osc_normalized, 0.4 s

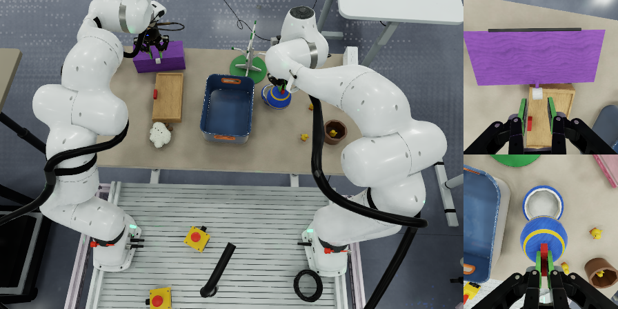R 514 -211 168, -1 0 -100, 24 -97 0, 11. L 679 298 132, 0 0 -100, 13 -99 0, 36. Camera -184 -23 1149, 39 0 -92, 3 -100 2

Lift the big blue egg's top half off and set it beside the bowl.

[-0.354, -0.091, -0.238, -0.001, -0.004, -0.005, 1.00, 0.000, 0.000, 0.000, 0.000, 0.000, 0.000, 0.21]
